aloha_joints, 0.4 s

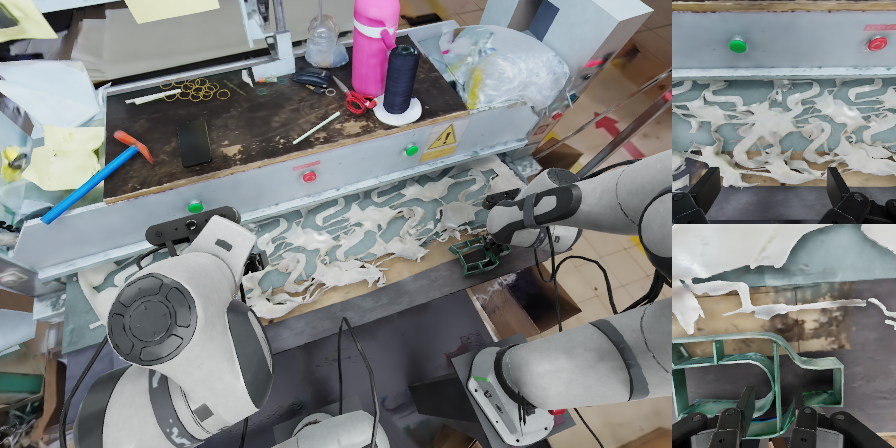R joints -3 1 -23 -162 2 163 -26, 329 -416 102, 1 0 -100, -6 -100 0, 36. L joints 4 -64 6 -162 2 127 7, 351 301 447, 50 -1 -87, -1 -100 0, 88. Camera 79 181 1010, 46 -15 -88, -31 -95 0
[0.075, -1.122, 0.106, -2.826, 0.026, 2.218, 0.126, 1.00, -0.059, 0.013, -0.408, -2.826, 0.039, 2.840, -0.461, 0.41]

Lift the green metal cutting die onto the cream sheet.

[0.075, -1.122, 0.106, -2.826, 0.026, 2.218, 0.126, 1.00, -0.065, 0.155, -0.341, -2.803, 0.241, 2.939, -0.601, 0.41]
